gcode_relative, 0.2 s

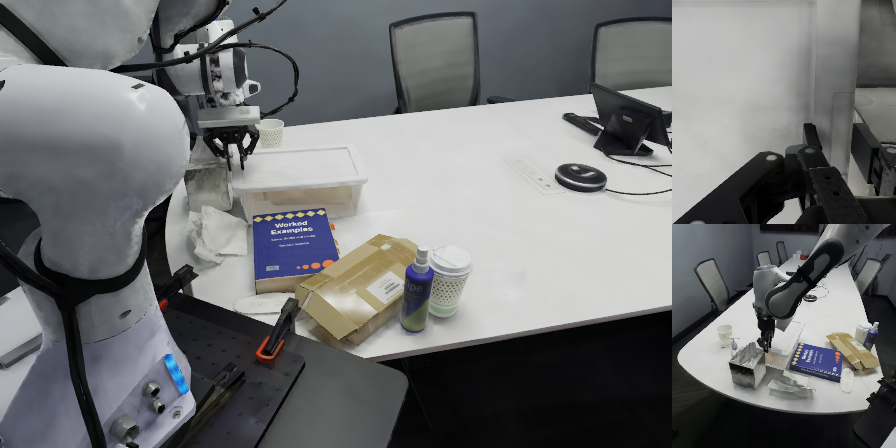R 635 272 133, 1 -1 -100, -52 85 -1, 28. Camera -231 -366 674, 76 32 -57, 39 -92 0

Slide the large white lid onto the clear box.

G91 G1 X0.0 Y-0.4 Z-0.2 A0.0 B0.0 C0.0 S0.3
